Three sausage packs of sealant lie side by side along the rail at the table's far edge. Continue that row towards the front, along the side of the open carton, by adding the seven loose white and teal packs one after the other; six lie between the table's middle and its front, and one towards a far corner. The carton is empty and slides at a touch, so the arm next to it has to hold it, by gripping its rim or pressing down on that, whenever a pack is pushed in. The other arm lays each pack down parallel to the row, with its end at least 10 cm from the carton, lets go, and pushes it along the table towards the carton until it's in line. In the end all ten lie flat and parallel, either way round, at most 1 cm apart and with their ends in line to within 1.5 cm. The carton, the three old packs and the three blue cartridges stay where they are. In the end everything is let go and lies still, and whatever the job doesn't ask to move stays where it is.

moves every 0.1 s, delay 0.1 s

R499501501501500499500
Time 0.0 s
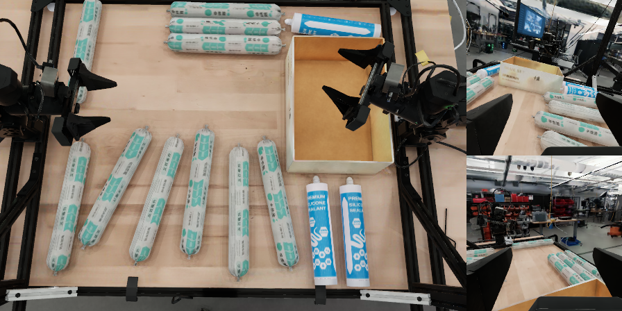C575 R546672340410489542542501591080 L441680326600500500500476403080

R498502503503501495500
R496504507507502489500
R495508511510502483500
R494512515511502478500
R495516518510501474500
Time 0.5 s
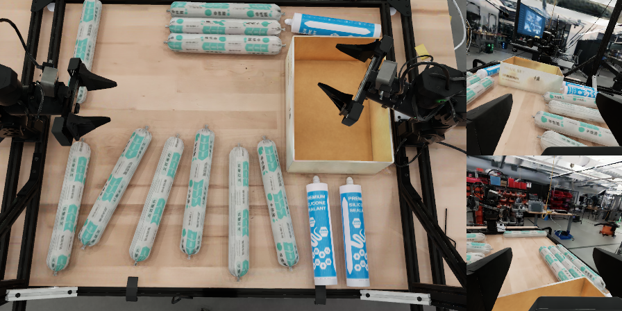C575 R544675344410500544543484589080 L441680326600500500500476403080

R497519521509500471500
R500523524506499469500
R504526526502498468500
R509525526498497470500
R513524525493496473500
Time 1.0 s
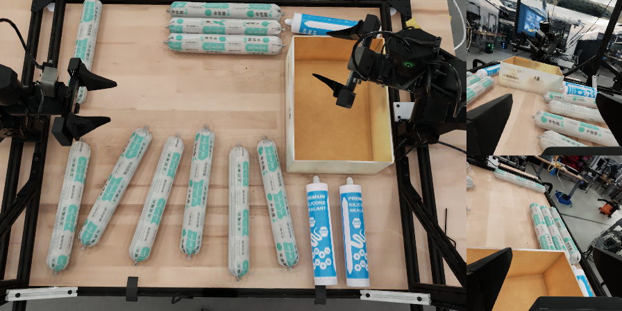C575 R544685355420540545527457586080 L441680326600500500500476403080

R517521522489496476500
R520519520486495480500
R519514517484495486500
R519509516482497491500
R518505513482497495500
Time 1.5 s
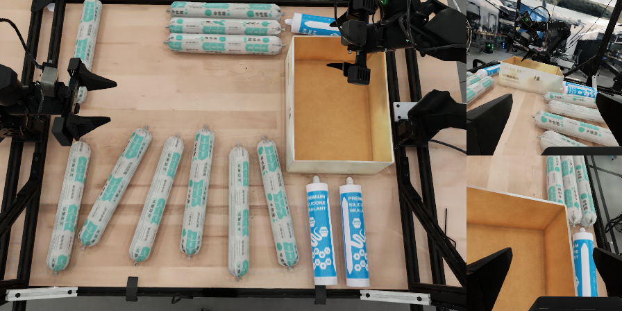C575 R553696366438574526505471596080 L441680326600500500500476403080

R516502512483498499500
R514499511486500502500
R511497509489501503500
R508497506492500503500
R505499504495500502500
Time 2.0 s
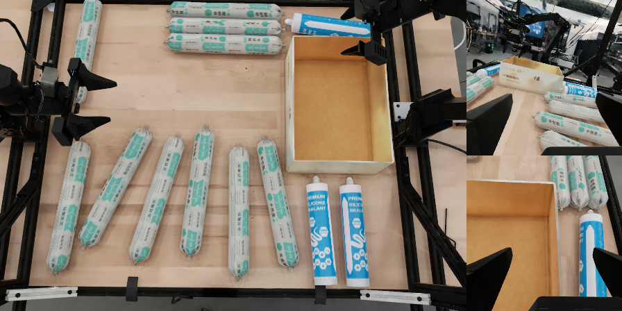C575 R560696372438578506505496600080 L441680326600500500500476403080

R502499502
hold
hold
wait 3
L501502498503501502500
L501504496506502505500
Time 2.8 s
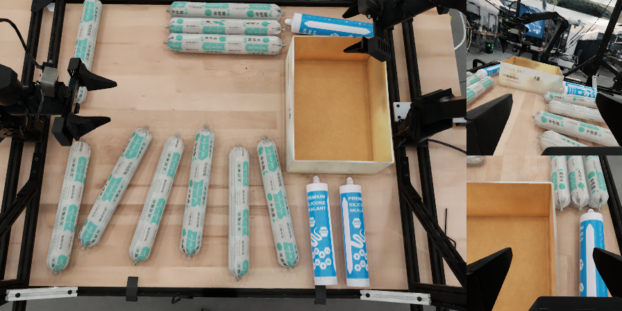C575 R561695372437578504505499600080 L441681326600500500500476403080

L502506495509503508500
L502508493512504510500
L502509491515506512500
L502512490517508514500
L502513490519509515500
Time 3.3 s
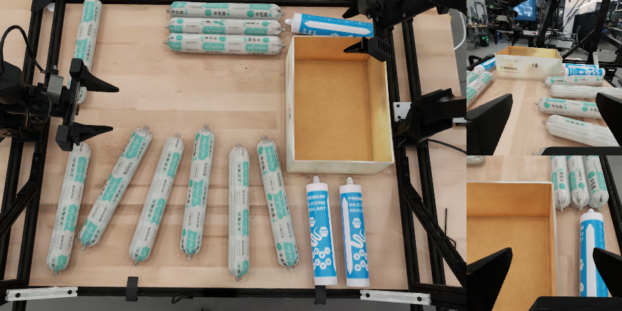C575 R561695372437578504505499600080 L442684323598517494495495400080

L501514488520511515500
L500514486521514516500
L500516485522516517500
L499516485523518517500
L498516485523521517500
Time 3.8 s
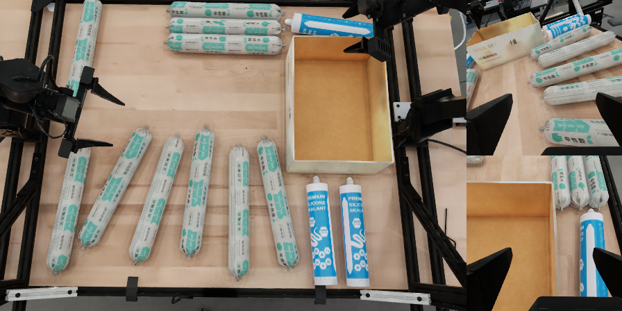C575 R561695372437578504505499600080 L441691316587547483469525408080

L497517485522523517500
L496518484521525517500
L495518484520527517500
L494517484519528517500
L494516484517529516500
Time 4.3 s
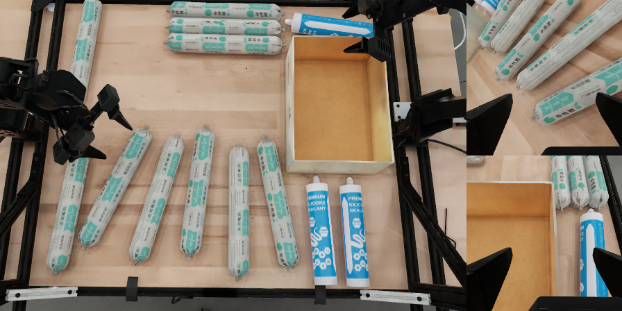C575 R561695372437578504505499600080 L439700309558578475426537443080

L493515485515529515500
L492515486512529515500
L493514487510528514500
L493513487508527514500
L492512488507526513500
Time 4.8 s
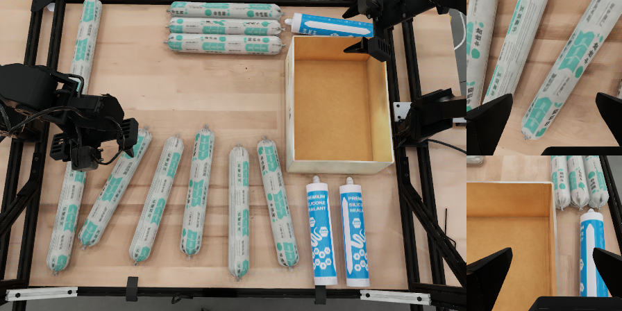C575 R561695372437578504505499600080 L436707302522594473403521493080

L492510490505524512500
L493510491504522510500
L494509492503519509500
L495507493502516508500
L496505495501512507500
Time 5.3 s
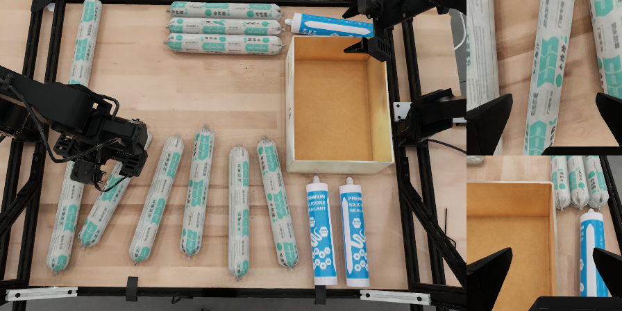C575 R561695372437578504505499600080 L432711297495597476405503531080

L497503496500509505500
L498502497500506503500
L499501499
hold
hold
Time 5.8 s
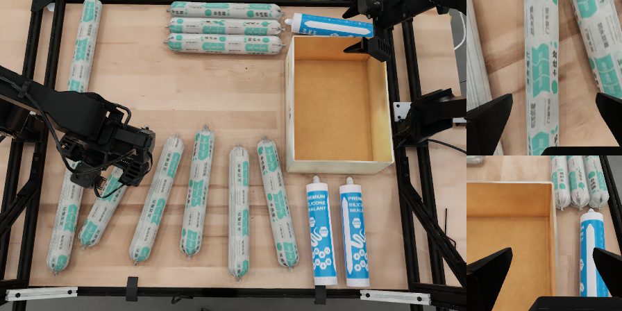C575 R561695372437578504505499600080 L431712296486597478409497542080

hold
hold
R495504502500500500460 L502504498500500500483
R491508504500500500460 L505508497500499500483
R490510504500500500468 L506510497500499500489
R491509504500500500488 L506509497
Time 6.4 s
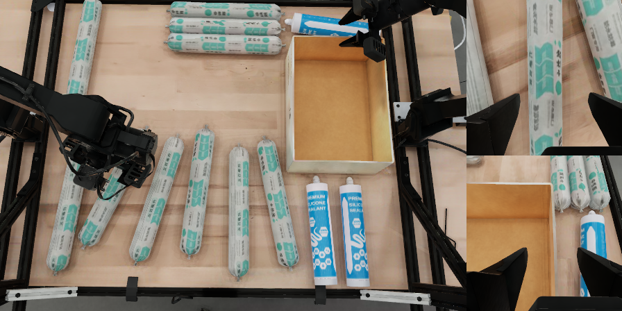C575 R559697373437577503504499600044 L432714295487597478409497541065

R492509502 L504511498
R493509501 L502513499
R493509501 L500515500
R494508501 L500515500
R494508500 L500516500
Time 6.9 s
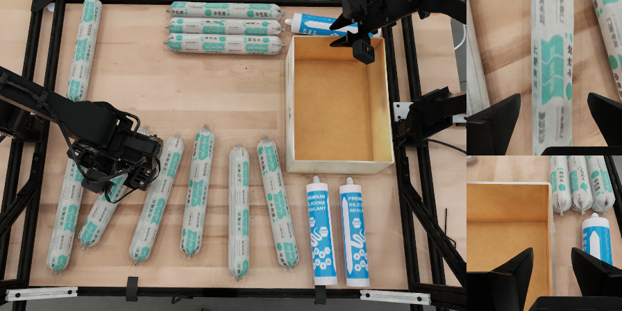C575 R555702374437577503504499600036 L434720295487597478409497541064

R494509500 L500515500
R494509501 L499515500
R496507501 L500511500
R498504500500500499463 L500507500500500500460
R498503500500500499463 L500503500500500500460
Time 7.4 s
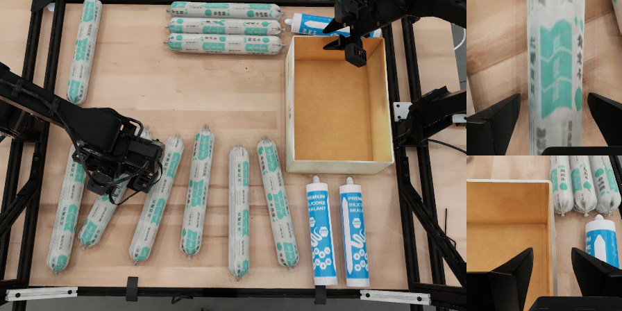C575 R552705374437578503504499600030 L434726295487597478409497541058

R499501500500500500477 L499502500500500500460
L500501500500500500460
L499495500500500500460
L499489500500500500460
L500484500
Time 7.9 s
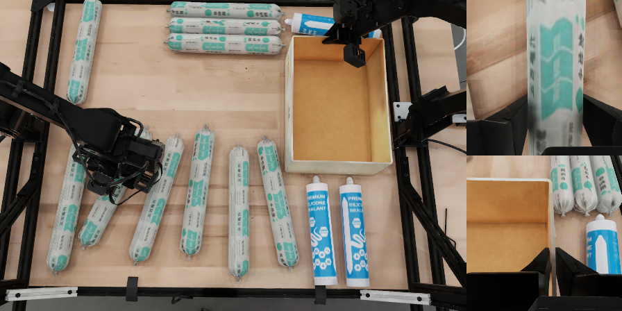C575 R552705374437578503504499600003 L434726295487597478409497541041

L501483499
L501484499
L501484499
L501484499
L502485499
